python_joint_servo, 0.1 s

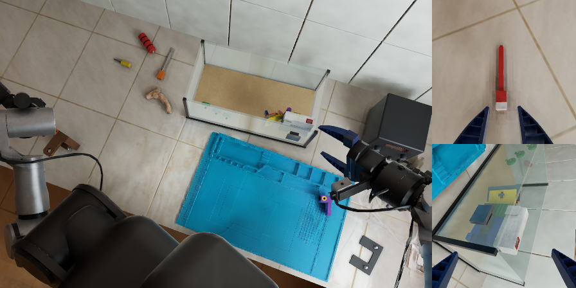R joints -75 -56 75 -63 -158 53 92, 498 -39 170, 8 88 -47, 14 46 88, 99. L joints 20 22 57 -114 12 86 50, 62 688 44, 2 61 -79, 100 -4 -1, 30. Camera 127 12 1055, 21 17 -96, 64 -77 0
right.servo_j([-1.304, -0.970, 1.304, -1.102, -2.751, 0.928, 1.606])
right.gripper.move(0.099)
left.servo_j([0.351, 0.388, 0.988, -1.988, 0.209, 1.493, 0.876])
left.gripper.move(0.030)

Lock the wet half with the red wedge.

left.servo_j([0.349, 0.388, 0.988, -1.983, 0.210, 1.488, 0.880])
left.gripper.move(0.029)
